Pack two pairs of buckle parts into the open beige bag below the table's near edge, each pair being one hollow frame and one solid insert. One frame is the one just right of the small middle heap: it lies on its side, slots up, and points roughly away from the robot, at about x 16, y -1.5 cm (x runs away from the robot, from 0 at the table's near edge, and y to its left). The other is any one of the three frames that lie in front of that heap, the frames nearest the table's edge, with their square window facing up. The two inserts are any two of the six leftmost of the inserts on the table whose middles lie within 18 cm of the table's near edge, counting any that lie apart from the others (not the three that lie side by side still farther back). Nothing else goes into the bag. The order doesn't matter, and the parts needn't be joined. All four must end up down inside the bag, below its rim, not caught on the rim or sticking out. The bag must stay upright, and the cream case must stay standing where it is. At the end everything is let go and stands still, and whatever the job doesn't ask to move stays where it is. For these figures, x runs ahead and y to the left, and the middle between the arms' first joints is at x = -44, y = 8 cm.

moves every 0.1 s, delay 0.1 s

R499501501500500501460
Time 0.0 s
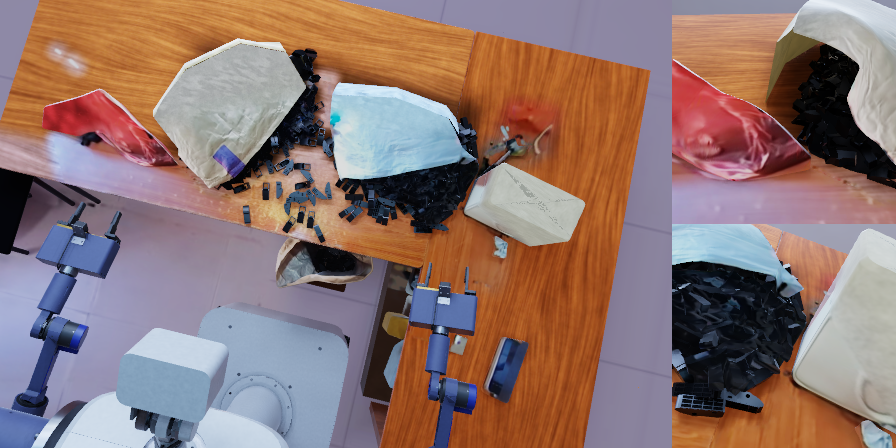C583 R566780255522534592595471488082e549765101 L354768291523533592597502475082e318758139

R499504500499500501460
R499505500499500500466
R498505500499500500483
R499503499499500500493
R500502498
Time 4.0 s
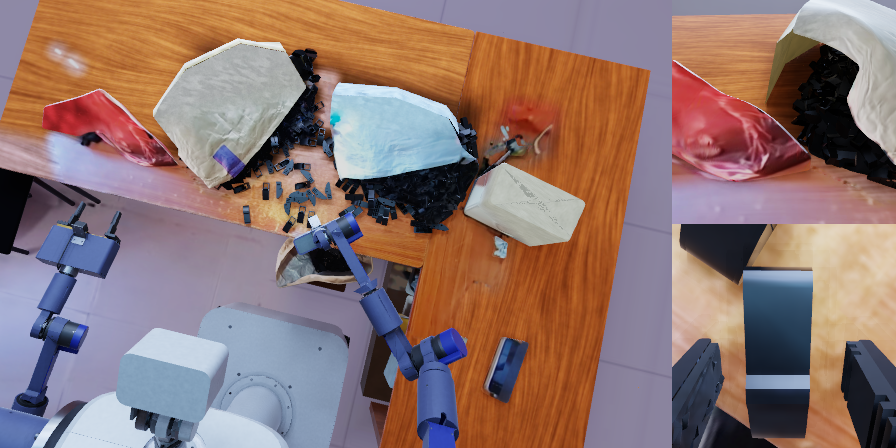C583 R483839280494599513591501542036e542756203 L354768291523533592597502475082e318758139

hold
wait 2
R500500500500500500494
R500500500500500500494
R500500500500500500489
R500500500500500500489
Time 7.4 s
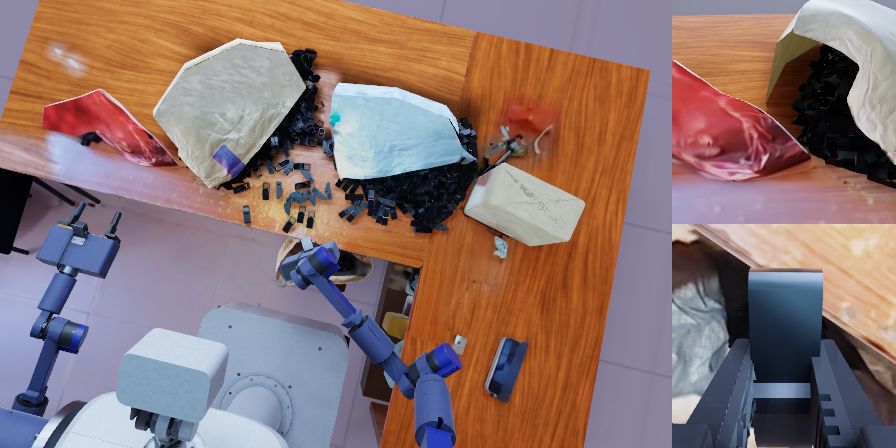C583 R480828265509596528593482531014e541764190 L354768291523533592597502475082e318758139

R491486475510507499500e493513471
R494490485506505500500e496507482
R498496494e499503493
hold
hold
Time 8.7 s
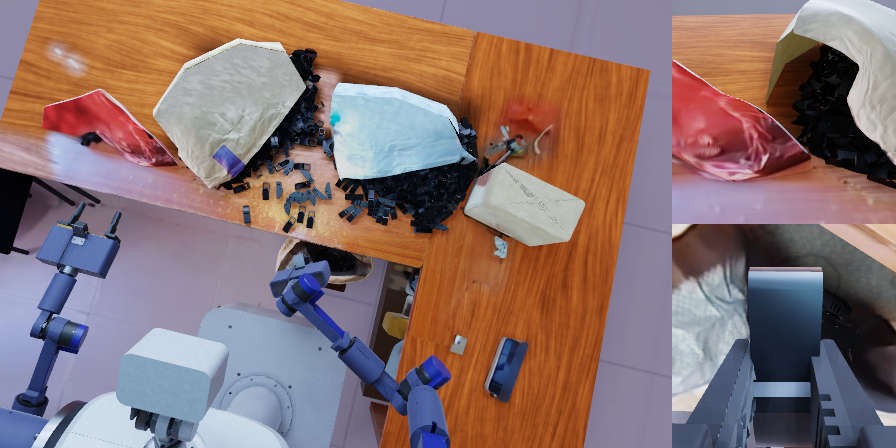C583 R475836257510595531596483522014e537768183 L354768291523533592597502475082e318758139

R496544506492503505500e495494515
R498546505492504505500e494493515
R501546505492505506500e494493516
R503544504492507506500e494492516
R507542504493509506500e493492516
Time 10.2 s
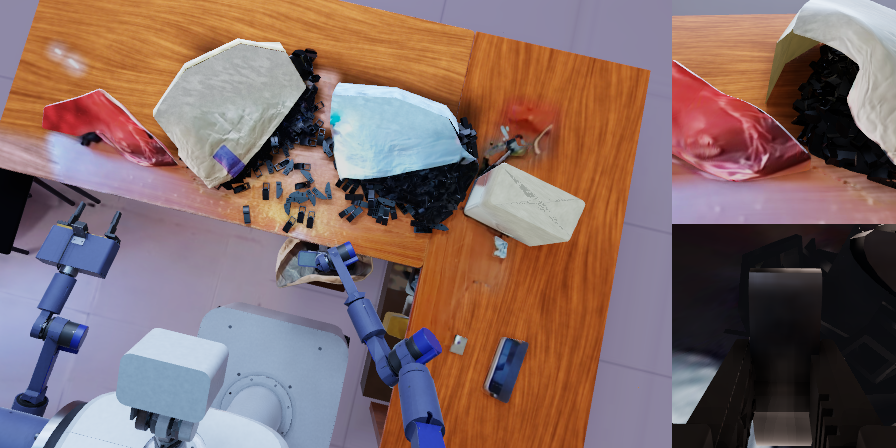C583 R483882262494600507599507491014e530759200 L354768291523533592597502475082e318758139

hold
hold
R500500500500500500523
R500500500500500500523
R500500500500500500513
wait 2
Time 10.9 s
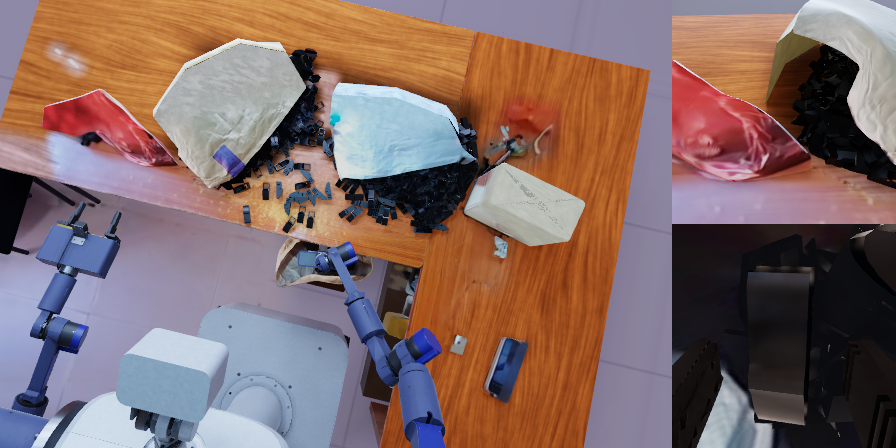C583 R483882262494600507599507491036e530759199 L354768291523533592597502475082e318758139

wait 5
R499498500e501501499
R495494499501497499500e502502497
R491488498501494498500e503504494
R488482497502492498500e504506491
R487476497503490497500e506508488
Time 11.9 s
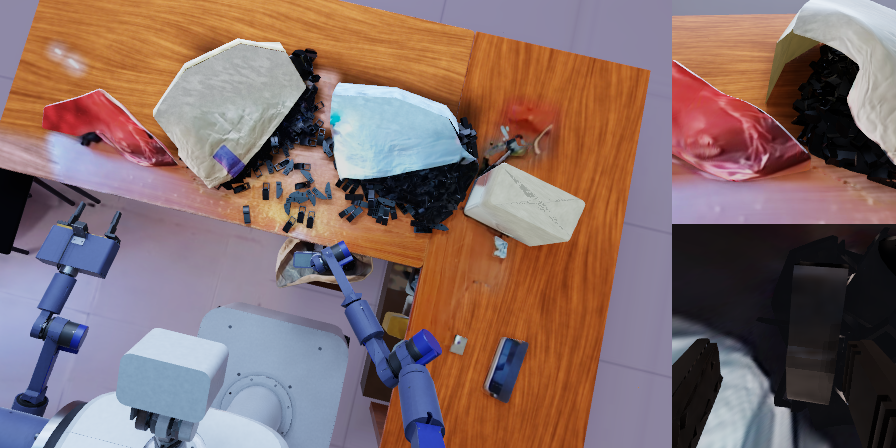C583 R478876262495599509600505499036e531760197 L354768291523533592597502475082e318758139

R488471496504489496500e505509486
R489466496505489495500e506509484
R491461496506490494500e506509484
R494457495507491494500e506509483
R498455495507493494500e506508483
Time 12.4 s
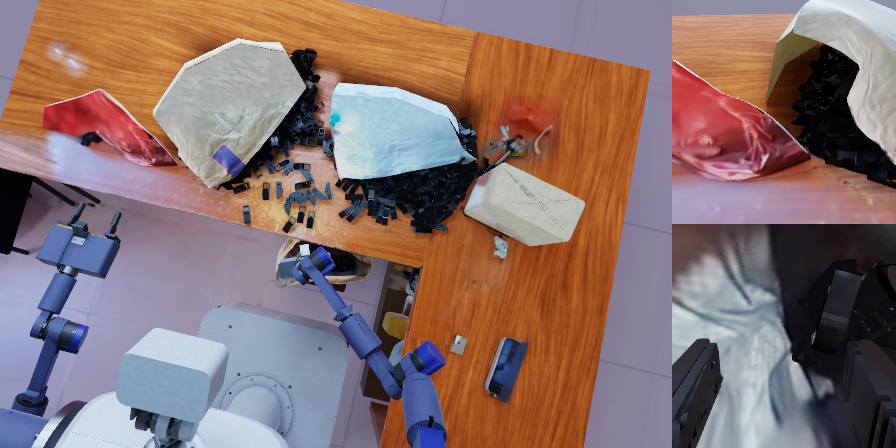C583 R473856260503598519598494518036e534765189 L354768291523533592597502475082e318758139

R501455495508495494500e505507484
R502457494508496495500e505507485
R505461494507498495500e505506487
R506467494506499496500e503504489
R505476495504500498500e503503491
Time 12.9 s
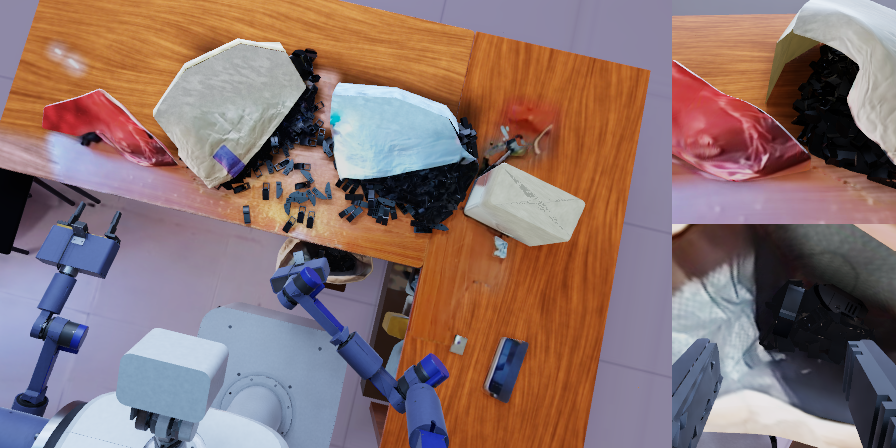C583 R475835258510594531596482522036e537768182 L354768291523533592597502475082e318758139

R503486497e501502495
R501495499e500501498
hold
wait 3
R498500503500502500500e498499503
R495501511500507502500e494496511
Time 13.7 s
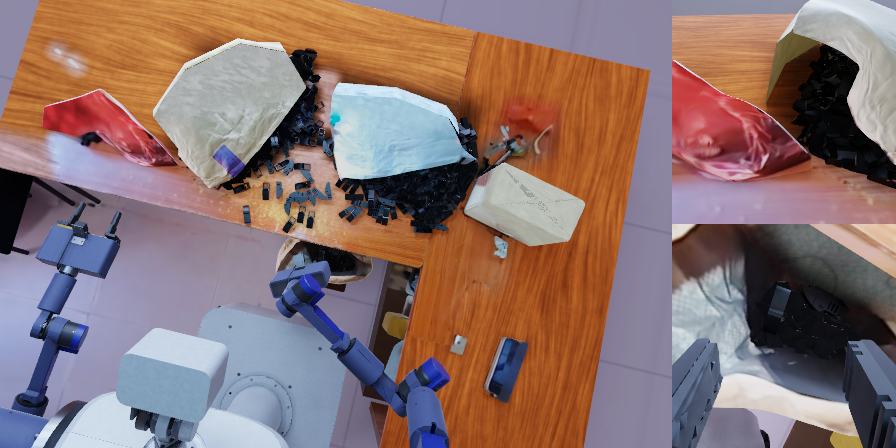C583 R476830257512594533596480521036e536768182 L354768291523533592597502475082e318758139

R491503521500513505500e489492520
R488502529499518506500e484488528
R484500534499522508500e480483534
R481497536499524509500e478479537
R480495535498525508500e476475537
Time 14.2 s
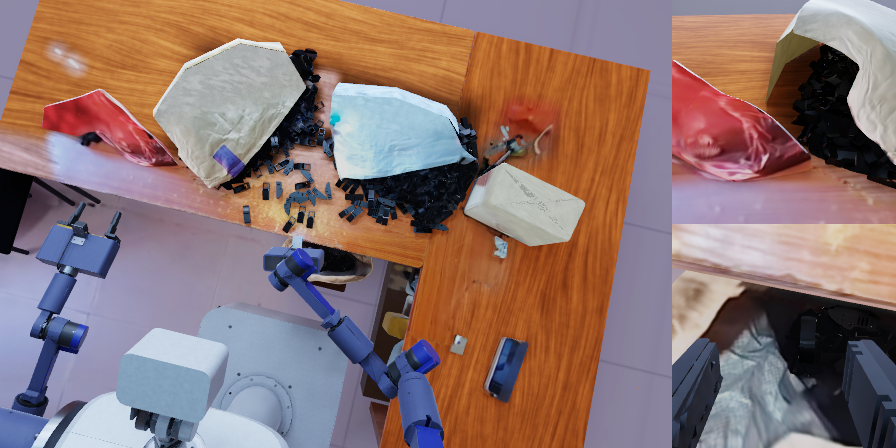C583 R469831272511596527599493484036e528761195 L354768291523533592597502475082e318758139

R480492532498525508500e476474535
R481490527499523508500e479474529
R483491521499520506500e481477524
R487492515499515504500e484481518
R492494509499509503500e490488511
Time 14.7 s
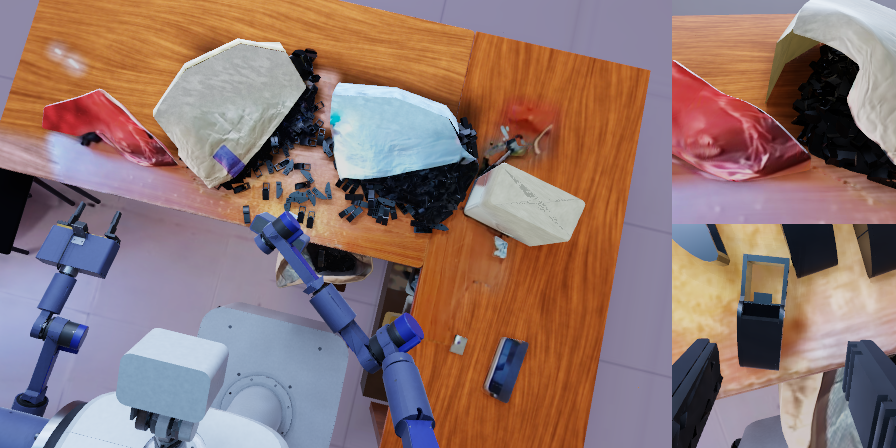C583 R460827285508598520584504446036e518750209 L354768291523533592597502475082e318758139

R496498503499503501500e496495504
hold
hold
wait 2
R501512503e497500500
R504535505e491499499
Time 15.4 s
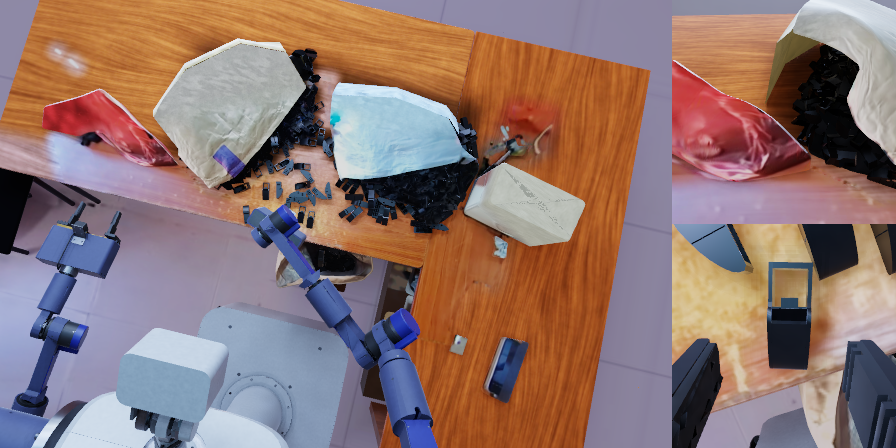C583 R459829286508598519582504443036e516747211 L354768291523533592597502475082e318758139

R505538503e490499499
R502518500e494499499
R499503500
hold
hold
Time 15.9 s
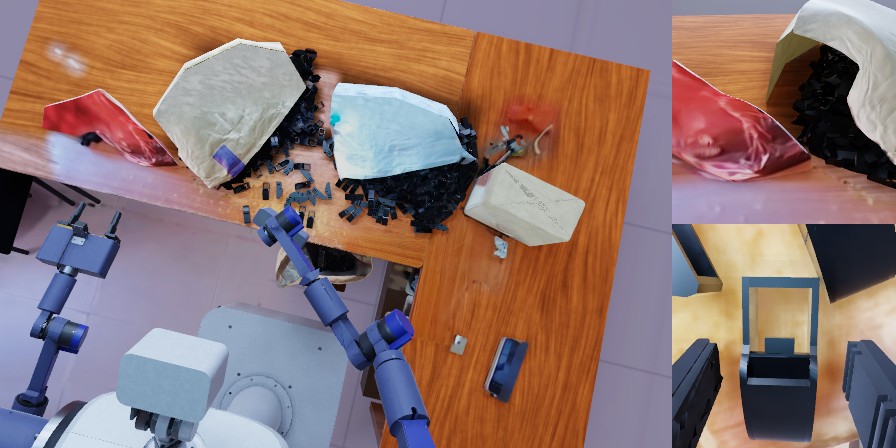C583 R460839287508598519582504443036e513747211 L354768291523533592597502475082e318758139

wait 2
R500500500500501500494
R500500500500501500494
R500500500500500500489
R500500500500500500489
R500500500500500500489
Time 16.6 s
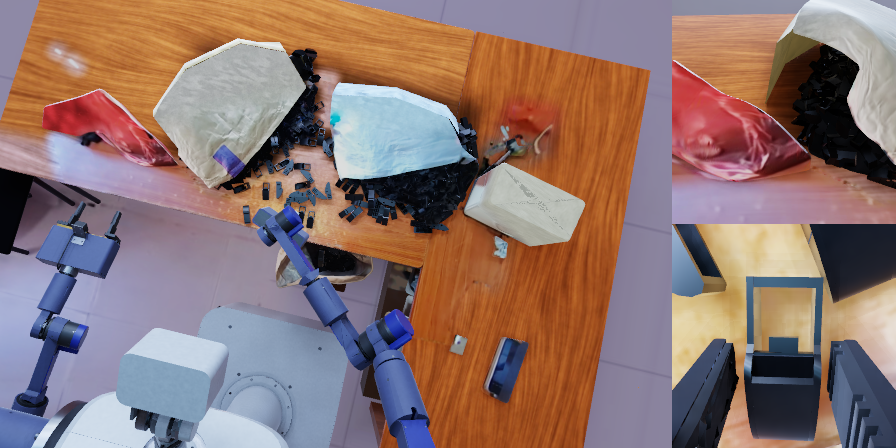C583 R460839287508598519582504443025e513747211 L354768291523533592597502475082e318758139

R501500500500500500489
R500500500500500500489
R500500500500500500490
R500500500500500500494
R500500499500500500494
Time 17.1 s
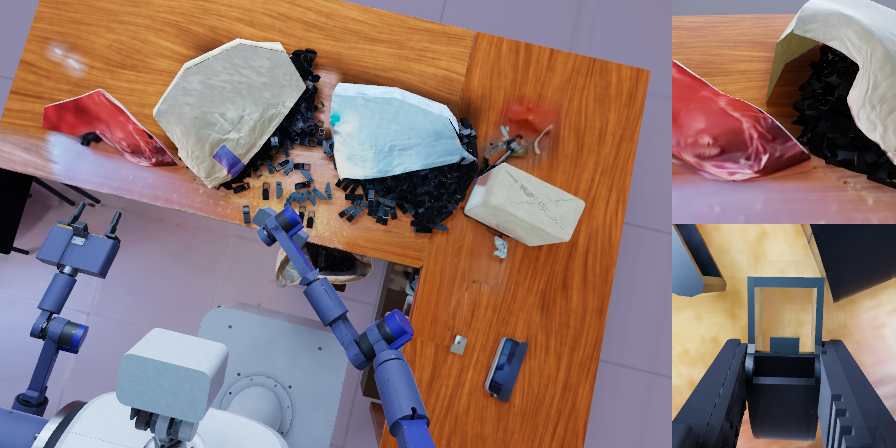C583 R460839287508598519582504443019e513747211 L354768291523533592597502475082e318758139

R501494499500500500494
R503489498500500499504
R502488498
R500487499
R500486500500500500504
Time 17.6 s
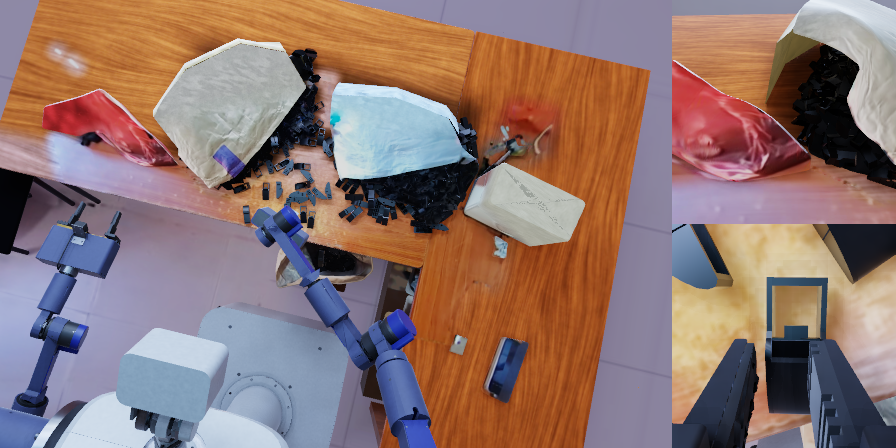C583 R460833286509598519582504443014e514747211 L354768291523533592597502475082e318758139

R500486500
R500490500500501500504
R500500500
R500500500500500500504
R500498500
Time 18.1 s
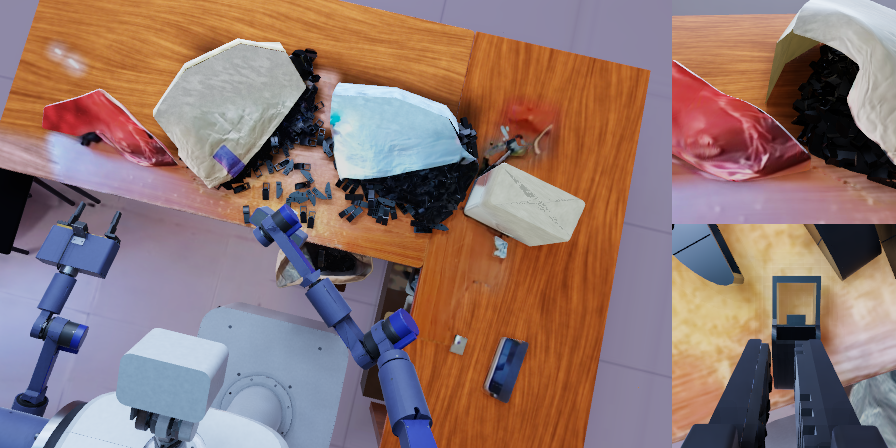C583 R460830286509598519582503443005e516747211 L354768291523533592597502475082e318758139

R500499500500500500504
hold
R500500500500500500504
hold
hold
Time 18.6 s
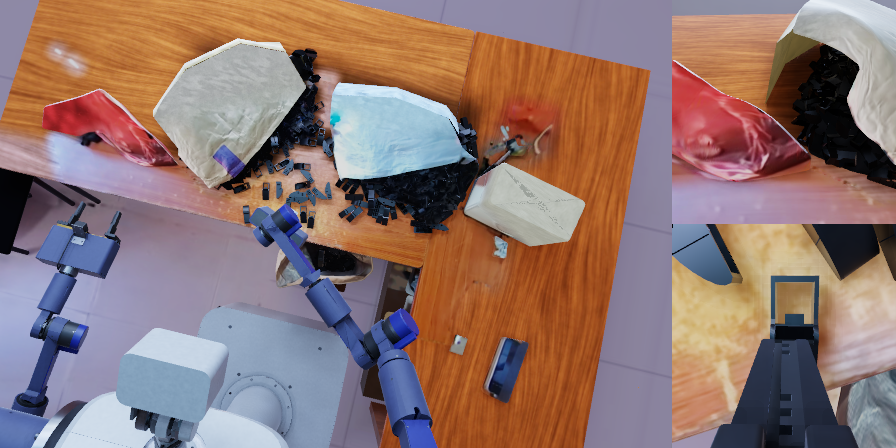C583 R460830286509598519582503443000e516747211 L354768291523533592597502475082e318758139

R500500500500500500537
R500500500500500500537
R500500500500500500525
R500500500500500500508
hold
hold
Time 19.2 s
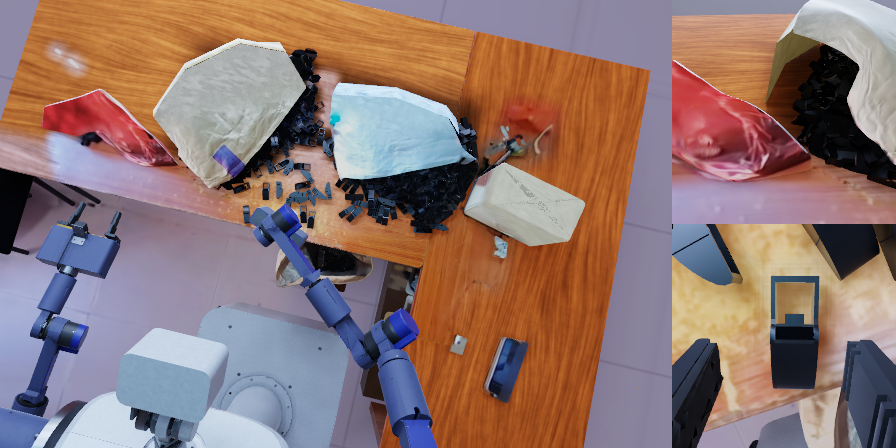C583 R460830286509598519582503443036e515747211 L354768291523533592597502475082e318758139

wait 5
R500509501498500501500e498499501
R500527501495499504500e494497502
R500529499495499505500e495498501
R500513499498500503500e498499500
R500502500
hold
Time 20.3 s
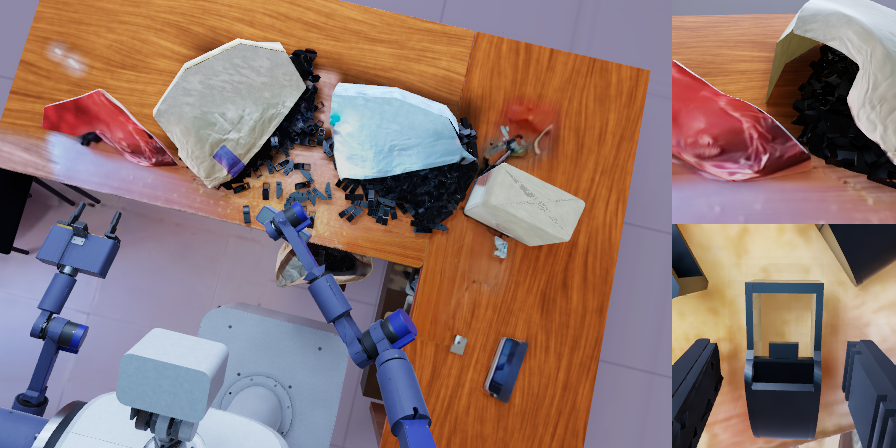C583 R461839286504599514582504443036e514746212 L354768291523533592597502475082e318758139

hold
hold
R500501500500500500494
R500500500500500500494
R500500500500500500489
R500500500500500500489
